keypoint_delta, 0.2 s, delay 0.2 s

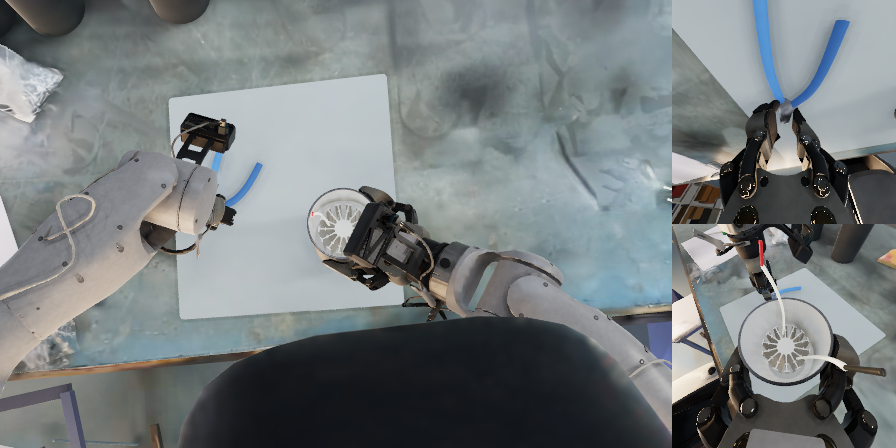R 10 892 134, -81 43 41, 46 1 89, 99. L -182 993 171, 2 100 8, 96 0 -27, 16. Camera 1015, 0 99 15, 100 0 0

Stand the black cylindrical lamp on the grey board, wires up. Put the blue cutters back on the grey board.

R499500500490499482510499520 L500500501531500491471500509
